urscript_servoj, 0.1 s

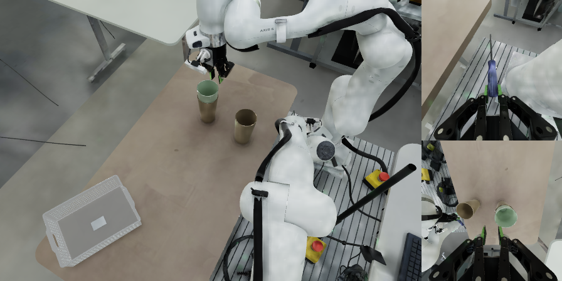R joints 21 -6 1 -103 1 92 -63, 472 -224 296, -7 0 -100, 99 -9 -7, 31. L joints -66 41 -15 -100 77 165 -80, 101 -343 -53, 25 -53 -81, -90 -43 1, 25. Camera 155 420 1056, 24 -45 -86, -88 -47 0
servoj([0.3607, -0.1074, 0.0160, -1.7899, 0.0134, 1.6114, -1.0928]) # right
rq_move(161) # right
servoj([-1.1590, 0.7086, -0.2623, -1.7448, 1.3379, 2.8717, -1.4001]) # left
rq_move(179) # left

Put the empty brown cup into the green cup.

servoj([0.3842, -0.2789, 0.0457, -2.0413, 0.0309, 1.7016, -1.0389]) # right
rq_move(157) # right
rq_move(254) # left
